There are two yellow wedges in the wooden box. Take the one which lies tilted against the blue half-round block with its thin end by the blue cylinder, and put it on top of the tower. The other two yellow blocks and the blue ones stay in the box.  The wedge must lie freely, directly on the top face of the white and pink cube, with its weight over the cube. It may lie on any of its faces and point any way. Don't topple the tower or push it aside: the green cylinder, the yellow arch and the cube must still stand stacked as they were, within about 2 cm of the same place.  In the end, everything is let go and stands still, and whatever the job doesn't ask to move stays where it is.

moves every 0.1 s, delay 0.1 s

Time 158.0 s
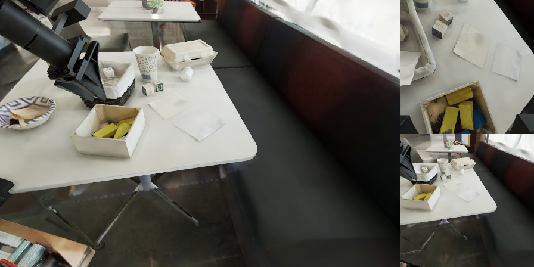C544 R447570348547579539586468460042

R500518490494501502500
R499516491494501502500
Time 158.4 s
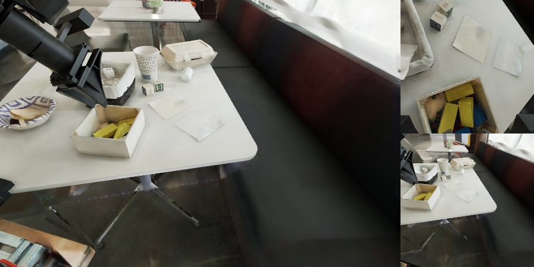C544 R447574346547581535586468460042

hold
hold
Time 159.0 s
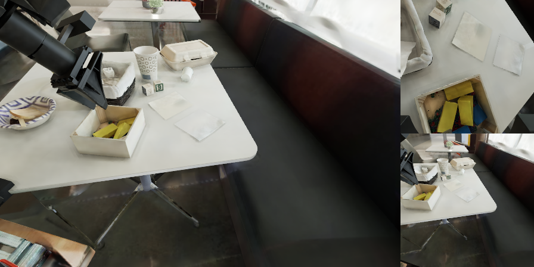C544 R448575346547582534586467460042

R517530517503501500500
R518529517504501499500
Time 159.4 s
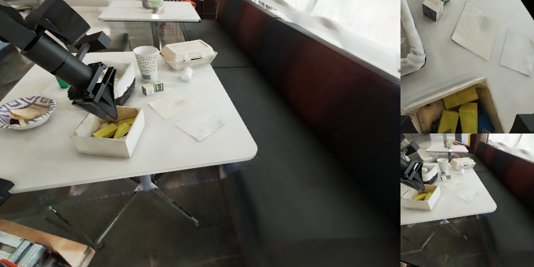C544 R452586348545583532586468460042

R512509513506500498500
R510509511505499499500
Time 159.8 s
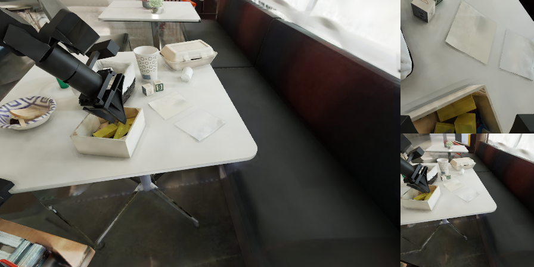C544 R455589350548582533585467458042

R503508507504498500500
R502508508504498500500
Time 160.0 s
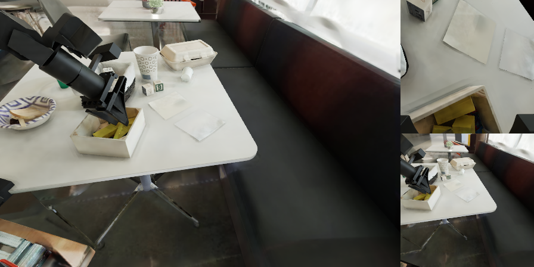C544 R456591350548581533584467457042

R502507507503498501500
R502507507503498501500
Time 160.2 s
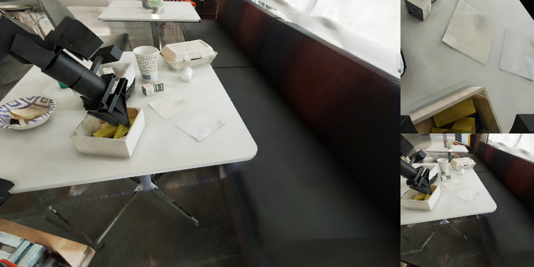C544 R456592350549581533584467457042

R502507506503498501500
R500507505502498502500
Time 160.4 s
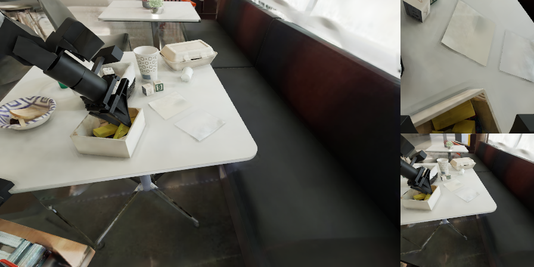C544 R458592351550580534584466457042

R497507503501498502500
R495506502501497503500
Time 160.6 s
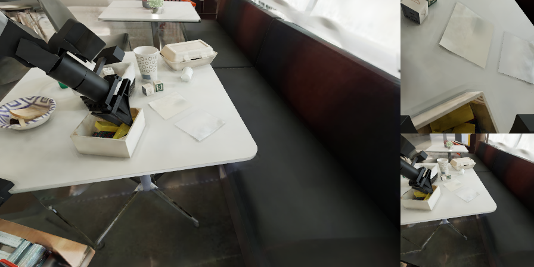C544 R458593351550579534583466456042

R495505503501497503500
R495505503501498503500
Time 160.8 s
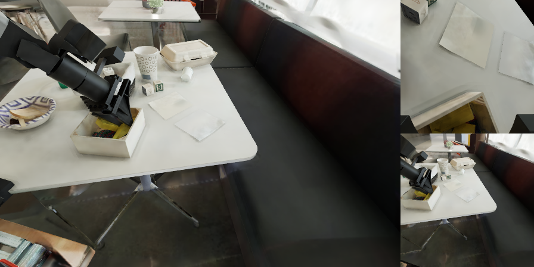C544 R458593351550579535584466457042

R495505502501498503500
R495504502501498503500
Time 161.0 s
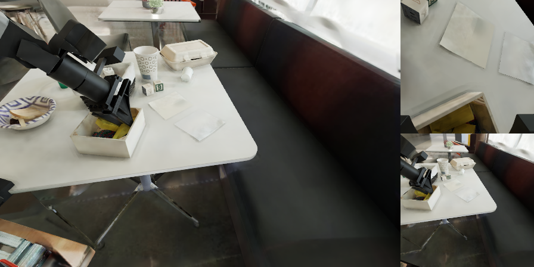C544 R458593351550579535584466457042

R495504501500498503500
R495504501
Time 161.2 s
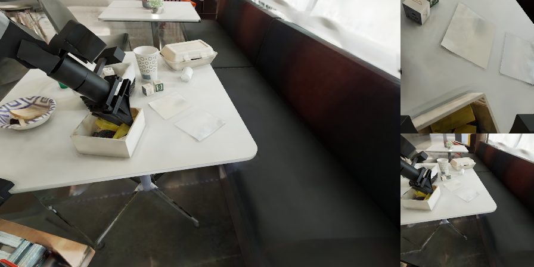C544 R458593352549579536584467457042

R496503500
R496503499
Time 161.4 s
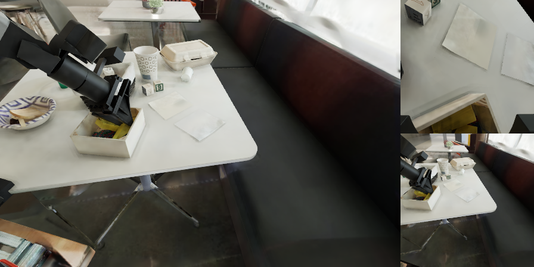C544 R458593352548580536585468458042

R497502499
R498501498
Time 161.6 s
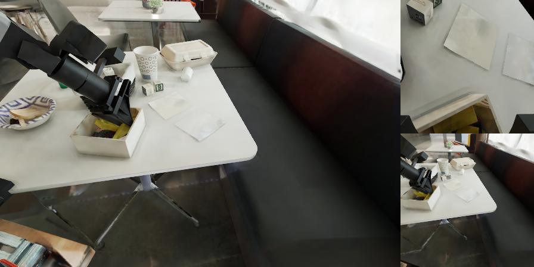C544 R458594352548580537585468458042

R498501498
R498501498
R498501498
R498501497
R499501497
R499501497
R499501498
R498501498
R498501498
R499501498
R499501498
R498501498
R498500498
R498499498
R498499498500501500460
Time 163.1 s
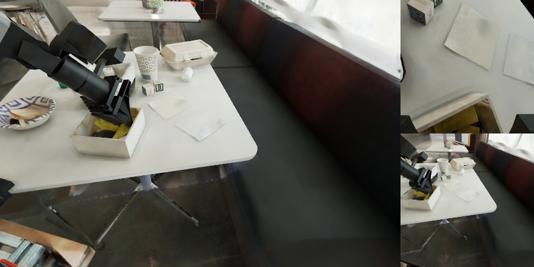C544 R457594352547580537585469458042

R498499498500500500460
R501497501501501498471
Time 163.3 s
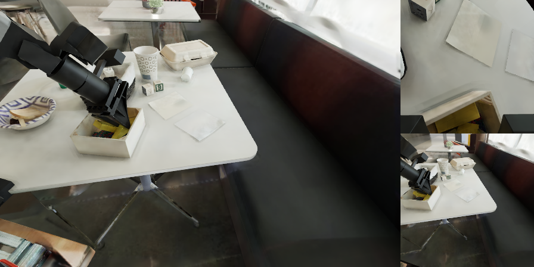C544 R456594351546582535586470459027

R502496501502501498474
R503496501502501498474
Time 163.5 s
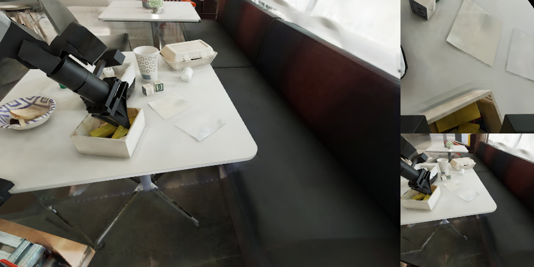C544 R456594351546582535586470459027

R503496501502501498474
R502490502
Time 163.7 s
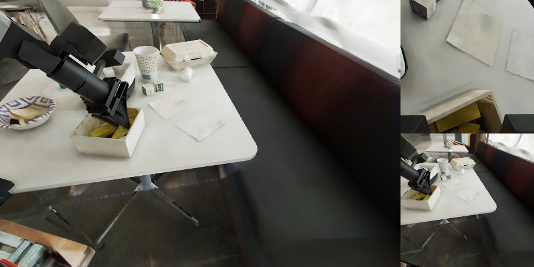C544 R456594351546582535586470459027

R502484502
R503470501
R506455502502501497490
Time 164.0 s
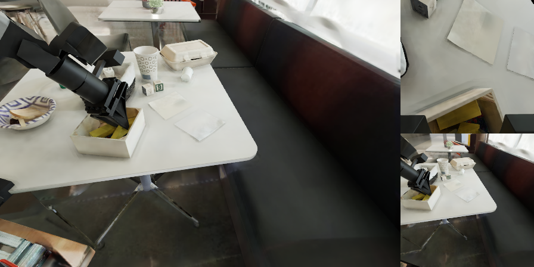C544 R455594349544583534587471460027

R505435510504500496490
R504421517506500495490
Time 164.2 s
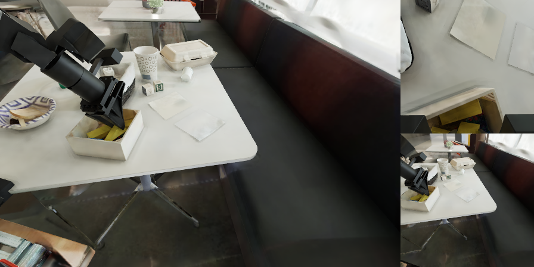C544 R454589349542585532587472460027

R488419527508499501490
R472423535509497507490
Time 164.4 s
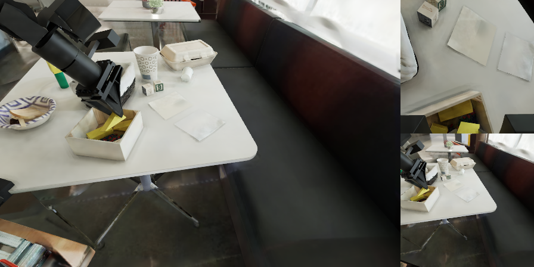C544 R454580351543584534587472460027

R454436542509496512490
R443447545510496515490
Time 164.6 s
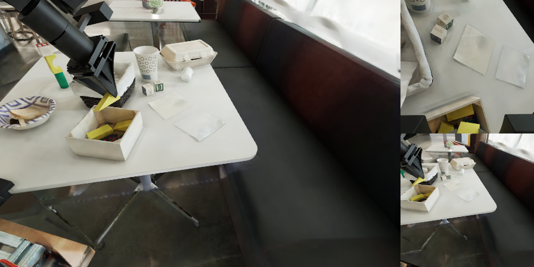C544 R449567358539584538589476462027

R436458548510497517490
R434465550510498518490
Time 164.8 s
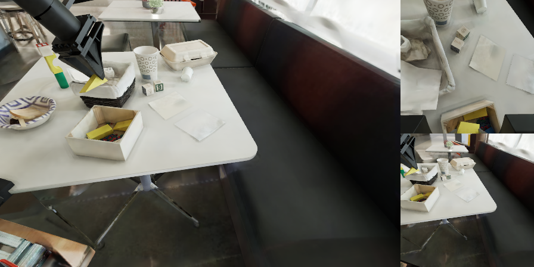C544 R441562363533585540591482464027

R435471554510498519490
R436478556510498520490
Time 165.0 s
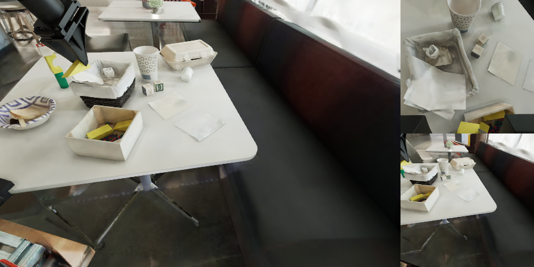C544 R430557370525587544594490466027

R435482558511499520490
R435483560512499519490
